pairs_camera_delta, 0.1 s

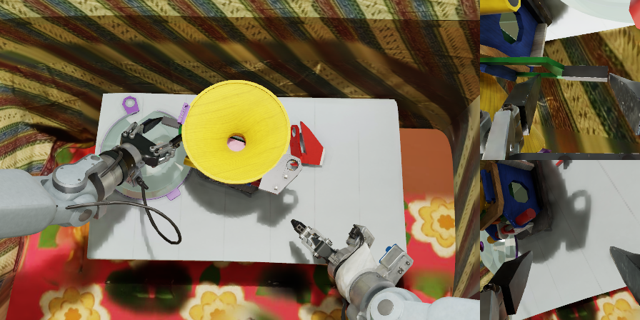R 129 143 1223, -43 -37 82, 62 55 57, 72. L -142 -68 1267, 53 -45 72, -82 -50 28, 61. Camera 1316, 0 -27 -96

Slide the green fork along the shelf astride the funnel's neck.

R: grip=-1 | L: position x=+1 y=-1 z=-1 grip=-1
